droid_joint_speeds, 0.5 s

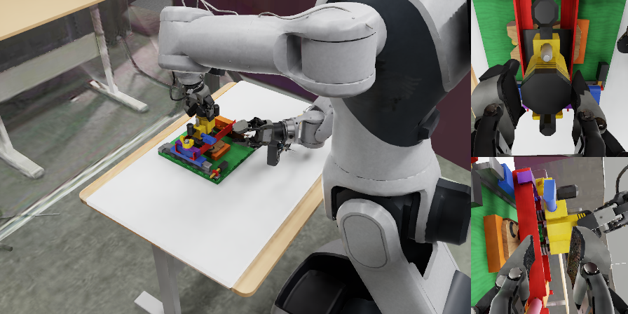R joints -62 -57 5 -70 -135 48 7, 367 -19 100, 71 71 4, 8 -14 99, 33. L joints -1 -82 25 -59 15 -36 -40, 467 0 146, -1 -26 -97, -100 2 1, 45. Camera -219 846 883, 43 -64 -64, -83 -56 0

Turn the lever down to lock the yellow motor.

[-0.13, 0.05, 0.16, -0.04, -0.07, -0.02, -0.07, 0.71, -0.01, 0.01, 0.00, -0.02, -0.01, 0.01, -0.01, 1.00]
